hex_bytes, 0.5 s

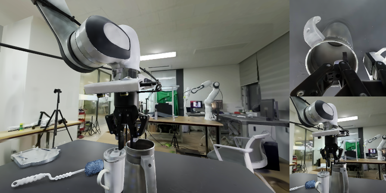R -51 120 305, 3 100 -1, -95 3 30, 34. Camera 344, 0 -8 100, 100 -1 0

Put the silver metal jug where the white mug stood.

8058048028008008009EA
